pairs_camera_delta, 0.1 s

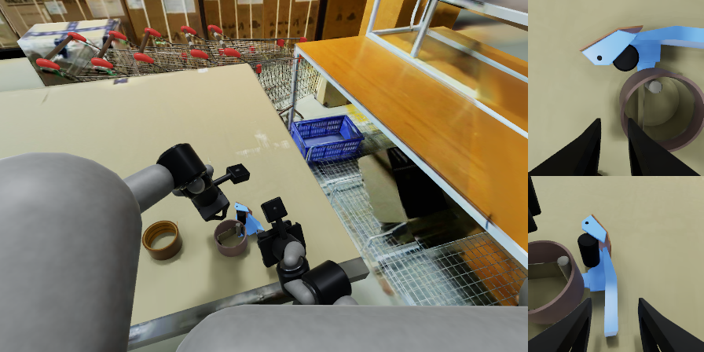R 7 133 642, -39 -18 90, 89 -34 31, 37. L -111 94 658, 21 56 81, 56 61 -56, 21. Base. Camera 624, 0 -69 -72

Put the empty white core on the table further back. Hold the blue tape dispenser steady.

R: position x=-3 y=+5 z=+6 rotation rx=-0.3 ry=-0.6 rz=+0.2 grip=+1 | L: position x=-1 y=+5 z=+5 rotation rx=+0.0 ry=-0.1 rz=+0.1 grip=+1 | base forward=+0 left=+0 turn_left=+0.0
